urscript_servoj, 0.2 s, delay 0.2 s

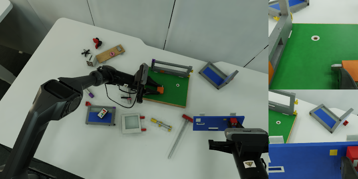R joints 10 76 -27 20 -16 -34, 357 -254 210, 86 10 -50, 25 -94 24, 16. L joints -12 155 -104 89 -61 -46, 482 0 39, 15 -93 -35, -99 -16 -1, 28. Camera 164 -1 733, 38 13 -92, 31 -95 0
servoj([0.1699, 1.3220, -0.4774, 0.3559, -0.2805, -0.6000]) # right
rq_move(214) # right
servoj([-0.2108, 2.6978, -1.8095, 1.5516, -1.0601, -0.7967]) # left
rq_move(185) # left

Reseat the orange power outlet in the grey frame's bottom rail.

rq_move(255) # right
servoj([-0.2035, 2.5616, -1.6385, 1.4095, -1.0942, -0.6751]) # left
rq_move(255) # left
